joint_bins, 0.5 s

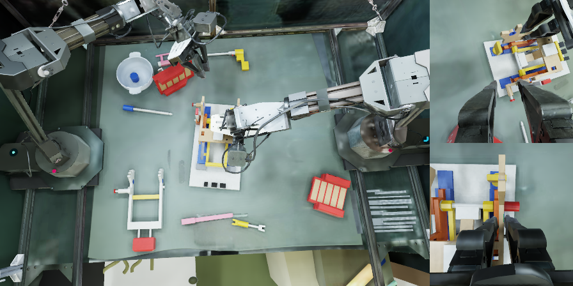R joints -1 18 7 -15 67 -77, 57 -56 79, 22 -3 -97, -13 -99 0, 6. L joints 42 20 -4 -46 74 69, 194 31 164, -48 -51 -71, -88 35 33, 25. Camera -204 20 861, 26 -1 -97, -6 -100 -1

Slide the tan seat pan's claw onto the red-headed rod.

126 129 128 126 128 127 0 128 128 128 128 128 128 106
